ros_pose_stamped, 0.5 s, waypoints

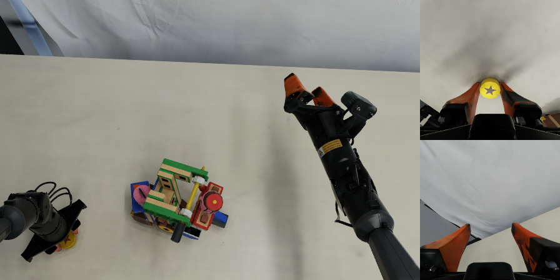R 449 -206 321, 96 29 -8, 16 -71 -68, 87. L 212 311 14, 0 1 -100, 79 -61 -1, 42. Camera -17 -42 989, 46 2 -89, 4 -100 0
right_pose: {position: {x: 0.4486, y: -0.2061, z: 0.3212}, orientation: {x: -0.714, y: 0.169, z: -0.589, w: 0.339}}
right_gripper: {position: 0.0875}
left_pose: {position: {x: 0.2119, y: 0.3115, z: 0.0145}, orientation: {x: -0.898, y: -0.440, z: -0.001, w: 0.004}}
left_gripper: {position: 0.0421}

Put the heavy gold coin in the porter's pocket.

right_pose: {position: {x: 0.4577, y: -0.2171, z: 0.3180}, orientation: {x: -0.700, y: 0.273, z: -0.549, w: 0.367}}
right_gripper: {position: 0.0884}
left_pose: {position: {x: 0.2449, y: 0.3100, z: 0.0496}, orientation: {x: -0.897, y: -0.437, z: -0.061, w: -0.011}}
left_gripper: {position: 0.0000}
